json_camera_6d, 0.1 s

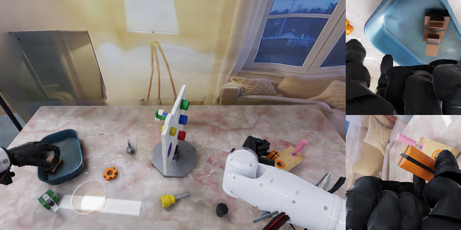R 339 157 664, 79 54 31, -19 68 -70, 20, tips -11 -133 178, -12 -169 181, -18 -134 104, -4 -136 98, 14 -135 95. L -431 172 683, 81 44 38, -17 -44 88, 30, tips 8 133 195, 9 174 183, 1 131 108, 14 131 99, 30 132 94. Camera 720, 0 -71 -71
{"right": {"position": [0.339, 0.157, 0.664], "rotation": [0.586, -0.494, -0.642, -0.194, 0.684, -0.703], "gripper": 0.020, "thumb": [-0.011, -0.133, 0.178], "index": [-0.012, -0.169, 0.181], "middle": [-0.018, -0.134, 0.104], "ring": [-0.004, -0.136, 0.098], "little": [0.014, -0.135, 0.095]}, "left": {"position": [-0.431, 0.172, 0.683], "rotation": [-0.555, 0.783, 0.280, -0.174, -0.439, 0.882], "gripper": 0.030, "thumb": [0.008, 0.133, 0.195], "index": [0.009, 0.174, 0.183], "middle": [0.001, 0.131, 0.108], "ring": [0.014, 0.131, 0.099], "little": [0.030, 0.132, 0.094]}}

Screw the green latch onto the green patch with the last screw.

{"right": {"position": [0.352, 0.159, 0.659], "rotation": [0.526, -0.521, -0.672, -0.160, 0.716, -0.680], "gripper": 0.000, "thumb": [-0.011, -0.133, 0.178], "index": [-0.012, -0.169, 0.181], "middle": [-0.018, -0.134, 0.104], "ring": [-0.004, -0.136, 0.098], "little": [0.014, -0.135, 0.095]}, "left": {"position": [-0.460, 0.186, 0.673], "rotation": [-0.629, 0.701, 0.337, -0.118, -0.514, 0.850], "gripper": 0.033, "thumb": [0.008, 0.133, 0.195], "index": [0.010, 0.173, 0.183], "middle": [0.001, 0.131, 0.108], "ring": [0.014, 0.131, 0.099], "little": [0.030, 0.132, 0.094]}}
